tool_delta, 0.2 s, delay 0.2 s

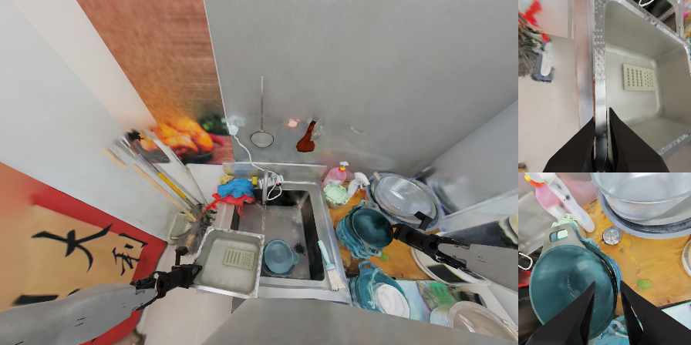R 597 665 198, 5 81 58, 88 24 -41, 37. L -264 755 61, 46 81 36, 88 -46 -11, 14. Base. Camera 1092, 0 79 62, 100 0 0

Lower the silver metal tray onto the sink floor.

R500500500500500500501 L503506503500500499486 B500500500
